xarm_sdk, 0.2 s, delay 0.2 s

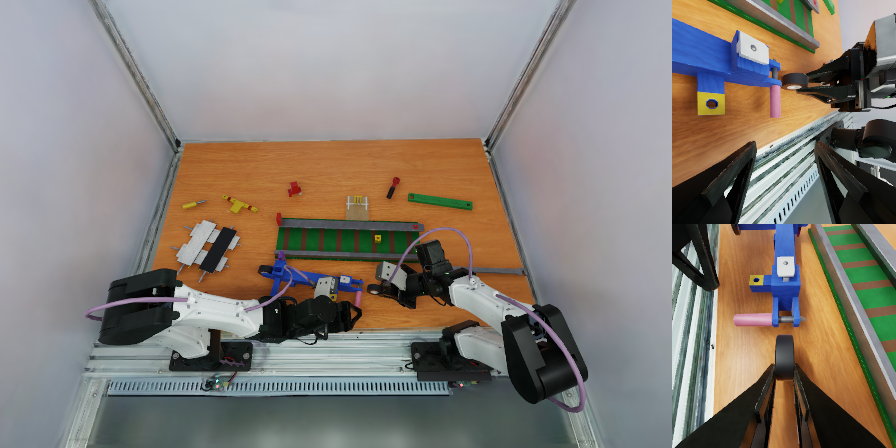R 166 -139 40, 14 69 -71, 98 -18 1, 16. L 91 -39 77, 33 -68 -65, -17 -72 67, 60. Camera -173 -9 944, 52 0 -85, 0 -100 0
right.set_servo_cartesian([165.7, -138.6, 39.5, 179.2, -45.0, 80.0])
right.set_gripper_position(144)
left.set_servo_cartesian([90.9, -39.0, 77.2, 134.3, -21.0, 6.6])
left.set_gripper_position(557)

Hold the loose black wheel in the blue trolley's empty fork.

right.set_servo_cartesian([165.5, -138.3, 39.7, 179.3, -45.1, 80.0])
right.set_gripper_position(0)
left.set_servo_cartesian([113.1, -45.3, 71.0, 129.1, -21.7, 12.1])
left.set_gripper_position(555)
